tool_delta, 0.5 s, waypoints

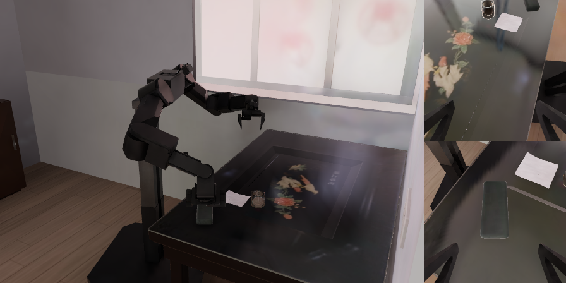R -24 722 1291, 0 71 71, 100 0 0, 99. L 206 617 1911, -6 71 -70, -100 1 9, 99. Base. Camera 840, 0 34 94, 100 0 0

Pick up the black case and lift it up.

R472493605500499499500 L500500500500500500500 B500500500
